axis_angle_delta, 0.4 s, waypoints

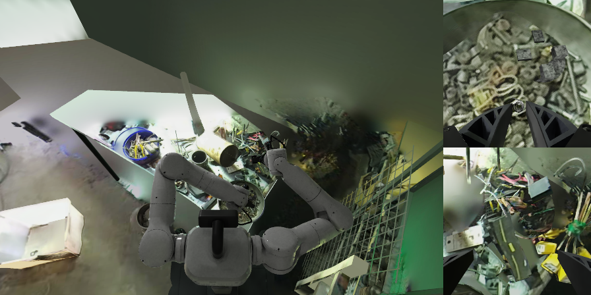R 468 -215 223, 59 6 -81, 14 -99 3, 89. L 303 -107 51, 31 -14 -94, -42 -91 0, 24. Camera -177 -29 1273, 56 3 -83, 2 -100 -2

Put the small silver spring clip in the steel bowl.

right gripper: 8.9
left position: 0.0 0.0 0.6; rotation: 0.01 0.09 -1.00 0.2; gripper: 2.4
